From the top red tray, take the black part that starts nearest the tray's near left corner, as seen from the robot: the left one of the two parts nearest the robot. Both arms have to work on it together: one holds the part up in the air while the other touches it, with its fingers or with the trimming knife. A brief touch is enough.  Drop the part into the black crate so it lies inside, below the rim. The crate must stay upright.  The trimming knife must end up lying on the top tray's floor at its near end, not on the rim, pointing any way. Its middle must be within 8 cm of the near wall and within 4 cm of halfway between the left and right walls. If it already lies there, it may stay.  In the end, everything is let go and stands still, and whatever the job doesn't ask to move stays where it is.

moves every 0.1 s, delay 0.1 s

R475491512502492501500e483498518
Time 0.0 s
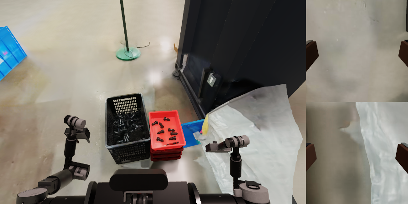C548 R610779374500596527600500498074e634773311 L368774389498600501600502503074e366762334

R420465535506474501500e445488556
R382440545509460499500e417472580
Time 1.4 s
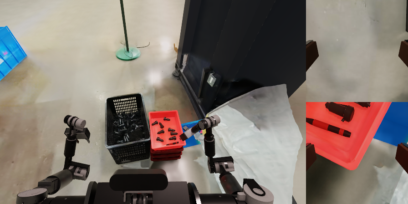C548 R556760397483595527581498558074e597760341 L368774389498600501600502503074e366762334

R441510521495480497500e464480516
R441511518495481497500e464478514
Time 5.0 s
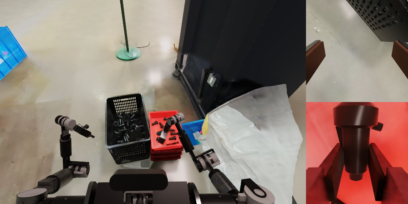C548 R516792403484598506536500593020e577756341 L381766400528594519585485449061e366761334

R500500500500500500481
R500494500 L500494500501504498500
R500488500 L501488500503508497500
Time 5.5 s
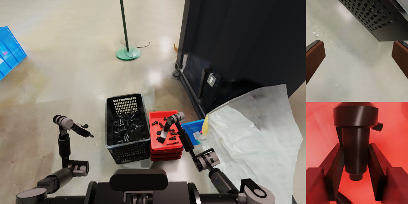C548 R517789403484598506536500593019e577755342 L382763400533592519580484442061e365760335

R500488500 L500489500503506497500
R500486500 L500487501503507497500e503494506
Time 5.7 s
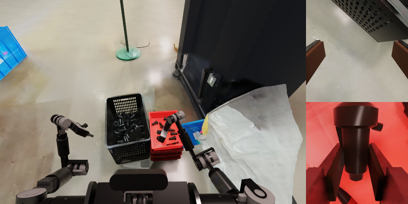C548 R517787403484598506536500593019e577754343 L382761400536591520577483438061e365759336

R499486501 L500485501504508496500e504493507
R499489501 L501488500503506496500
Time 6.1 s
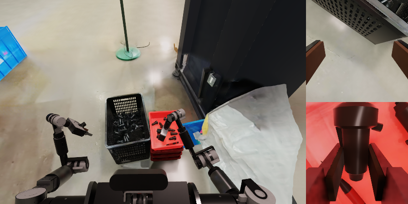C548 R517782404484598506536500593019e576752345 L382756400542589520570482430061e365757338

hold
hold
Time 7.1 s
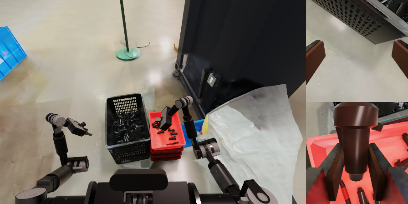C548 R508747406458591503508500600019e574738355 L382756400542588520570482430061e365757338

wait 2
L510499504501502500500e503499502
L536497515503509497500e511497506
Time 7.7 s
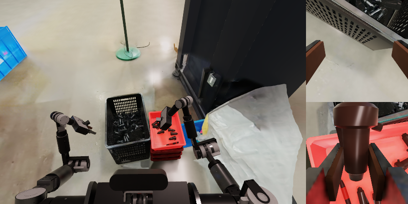C548 R508747406458591503508500600019e574738355 L398755407549585518559484421061e370755341

L622488525508525489500e537486517
L634486515509526489500e541482518
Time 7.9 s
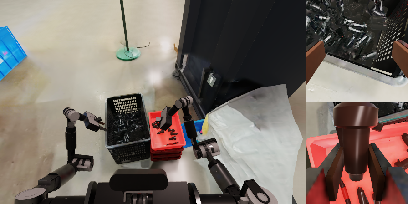C548 R508747406458591503508500600019e574738355 L417753412557581515546485412061e375753344

L641484502509526489500e544479517
L637484489509525490500e544477515
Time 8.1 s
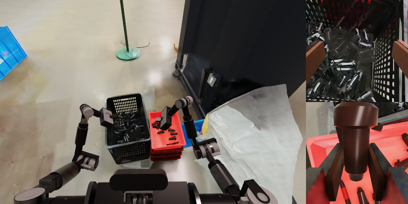C548 R508747406458591503508500600019e574738355 L447750415566575509526488404061e384749348

L620486481508521491500e540478512
L602488477506517492500e535480509
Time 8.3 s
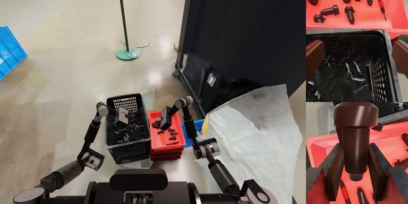C548 R508747406458591503508500600019e574738355 L483745412574568500504495400061e395744351

L575492479505512495500e527484506
L543496487503506498500e516490503
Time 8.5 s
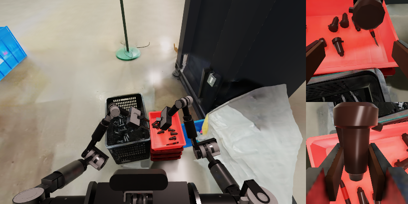C548 R508747406458591503508500600019e574738355 L496744409576565496496498400061e400741353

L515499495e506496501
L502500499
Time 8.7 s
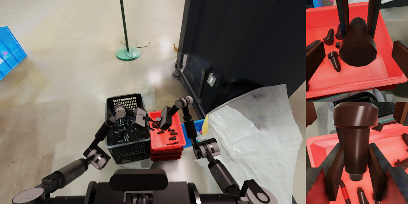C548 R508747406458591503508500600019e574738355 L503743407576564495493500400061e403739353

hold
hold
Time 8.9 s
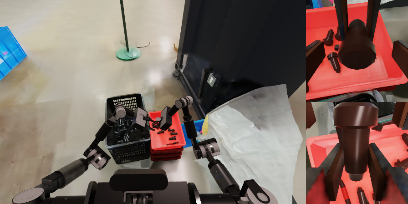C548 R508747406458591503508500600019e574738355 L504743407576564495493500400061e403739353

hold
L500500500500500500460
L500500500500500500460
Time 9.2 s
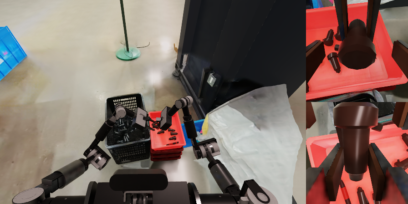C548 R508747406458591503508500600019e574738355 L504743407576564495493500400051e403739353

L500500500500500500461
L500500499500500500471
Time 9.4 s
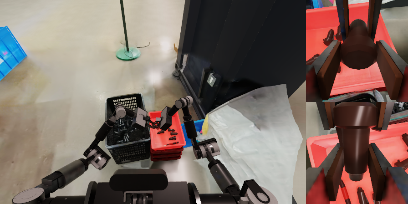C548 R508747406458591503507500600019e574738355 L504743407576564495493500400030e403739353

L500500499500500500471
L500500500500501500471
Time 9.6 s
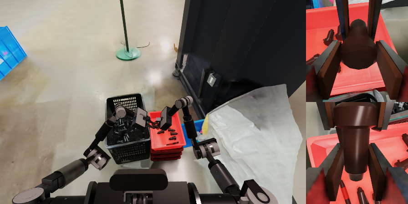C548 R508747406458591503507500600019e574738355 L503743407576564495493500400030e403739353

hold
hold
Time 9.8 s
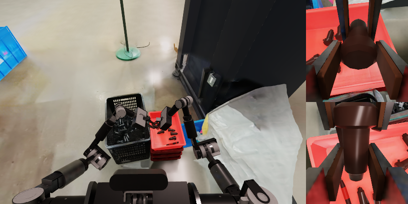C548 R508747406458591503507500600019e574738355 L503743407576564494493500400030e403739353

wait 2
R500500500500500500540
R500500500500500500540
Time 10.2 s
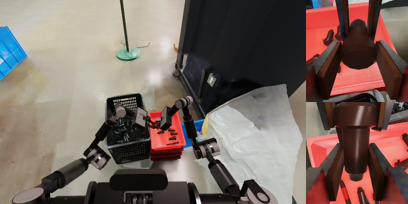C548 R508747406458591503508500600033e574738355 L503743407576564494492500400030e403739353

R500500500500500500529
hold
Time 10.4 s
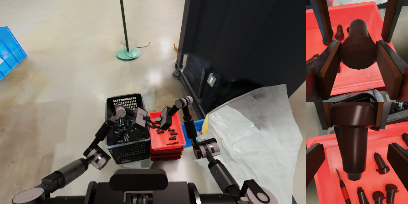C548 R508747406458591503508500600059e574738355 L503743407576564494492500400030e403739353

hold
hold
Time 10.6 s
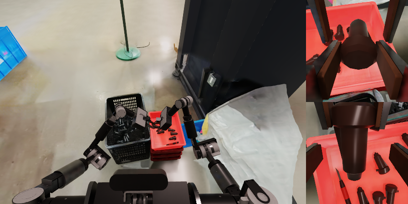C548 R508747406458591503508500600062e574738355 L503743407576564494492500400030e403739353

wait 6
L483511508500499499490e489508497
L440538525499496499490e463524491
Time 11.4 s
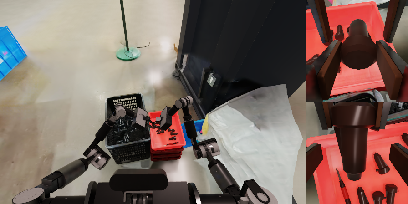C548 R508747406458591503508500600062e574738355 L502744407577564494492500400030e401740353

L393565537498493500490e436537482
L366575534499492500490e423539473
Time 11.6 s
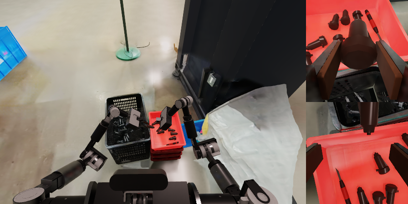C548 R508747406458591503508500600062e574738355 L485754414577564497496500400030e392746350

L371566521500492501490e427532470
L412542509500494501490e451519477
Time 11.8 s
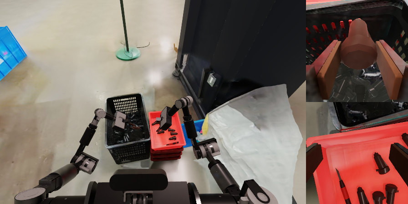C548 R508747406458591503508500600062e574738355 L450773420577564502503500400030e374754343

L465516502e481507490
L493503500
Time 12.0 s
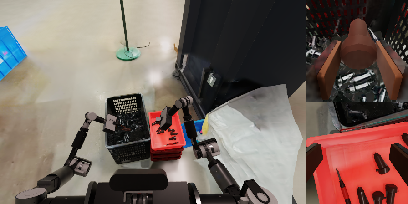C548 R508747406458591503508500600062e574738355 L442776421577564504505500400030e368756341

hold
hold
